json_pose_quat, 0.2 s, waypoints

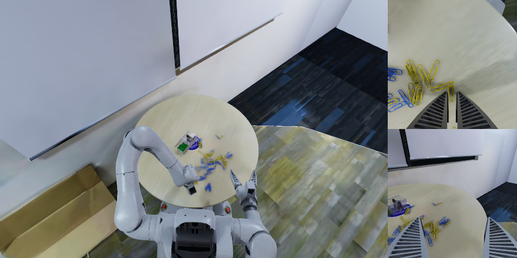R 363 -256 165, 94 1 -34, 0 -100 -1, 119. L 350 90 22, 27 17 -95, -52 85 0, 15. Camera -142 0 1317, 56 2 -83, 4 -100 0
{"right": {"position": [0.363, -0.256, 0.165], "rotation": [0.005, -0.817, 0.002, -0.576], "gripper": 0.119}, "left": {"position": [0.350, 0.090, 0.022], "rotation": [0.157, -0.267, 0.950, 0.046], "gripper": 0.015}}

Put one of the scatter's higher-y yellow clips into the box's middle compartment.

{"left": {"position": [0.353, 0.089, 0.020], "rotation": [0.159, -0.266, 0.950, 0.045], "gripper": 0.016}}
